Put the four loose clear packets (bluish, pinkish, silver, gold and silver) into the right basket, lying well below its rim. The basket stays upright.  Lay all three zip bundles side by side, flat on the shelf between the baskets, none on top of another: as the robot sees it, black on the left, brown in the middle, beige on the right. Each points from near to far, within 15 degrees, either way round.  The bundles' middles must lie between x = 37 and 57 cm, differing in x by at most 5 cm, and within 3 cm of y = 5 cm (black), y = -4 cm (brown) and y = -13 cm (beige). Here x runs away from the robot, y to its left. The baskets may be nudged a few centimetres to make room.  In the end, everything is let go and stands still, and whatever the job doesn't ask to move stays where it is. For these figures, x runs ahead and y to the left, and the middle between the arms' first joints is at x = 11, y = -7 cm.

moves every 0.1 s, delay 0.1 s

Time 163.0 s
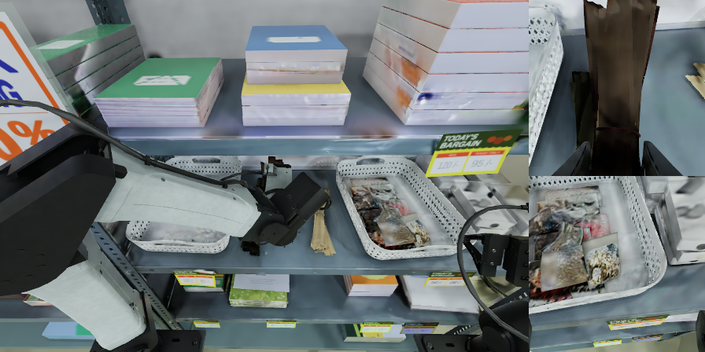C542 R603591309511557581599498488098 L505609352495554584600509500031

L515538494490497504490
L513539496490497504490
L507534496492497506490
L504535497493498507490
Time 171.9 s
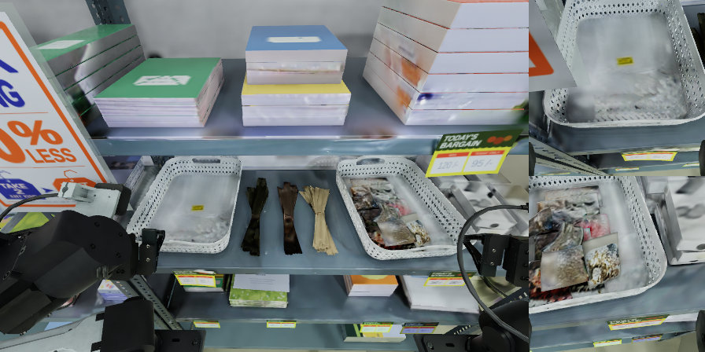C542 R603591309511557581599498488098 L443587313503559581600506493098

hold
hold
hold
hold
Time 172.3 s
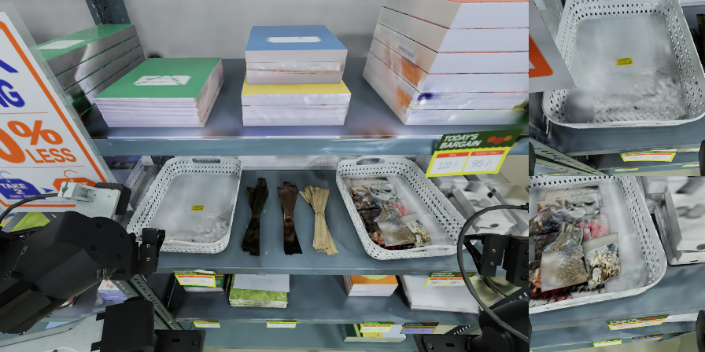C542 R603591309511557581599498488098 L443587313503559581600505493098

hold
hold
hold
hold
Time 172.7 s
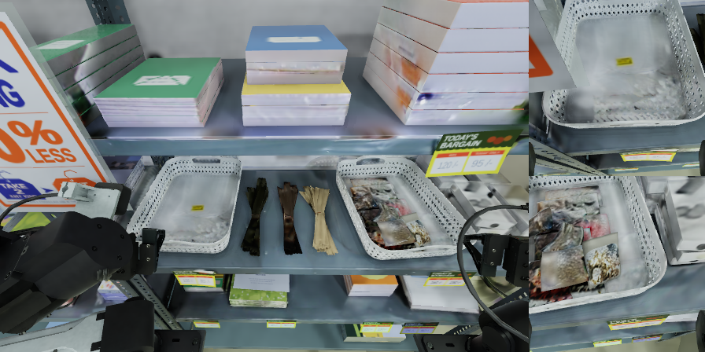C542 R603591309511557581599498488098 L443587313503559581600505492098

hold
hold
hold
hold
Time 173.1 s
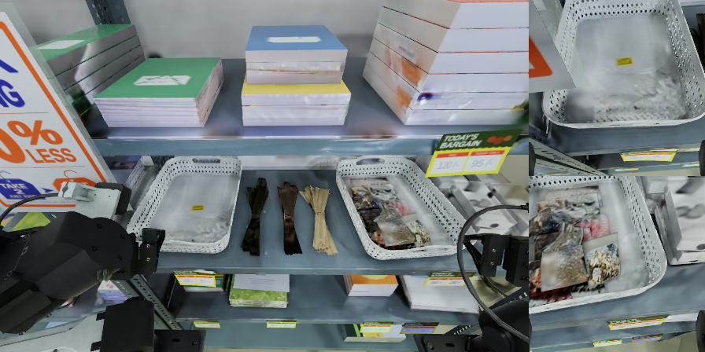C542 R603591309511557581599498488098 L443587313503559581600505492098

hold
hold
hold
hold
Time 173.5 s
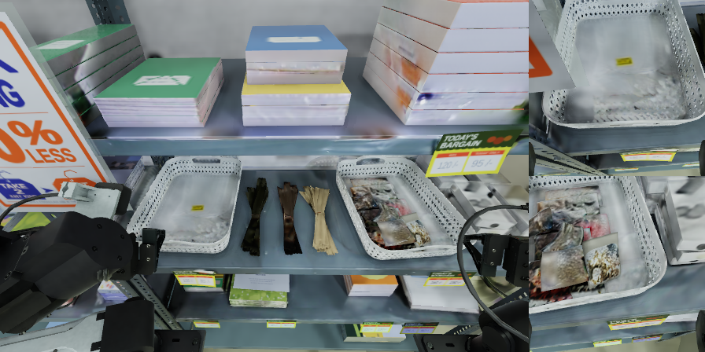C542 R603591309511557581599498488098 L443587313503559581600505492098

hold
hold
hold
hold
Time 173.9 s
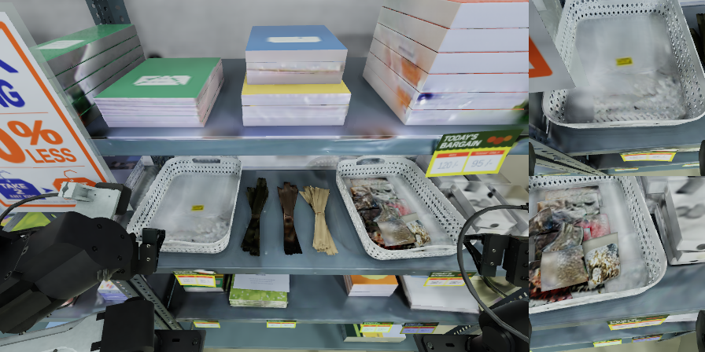C542 R603591309511557581599498488098 L443587313503559581600505492098

done
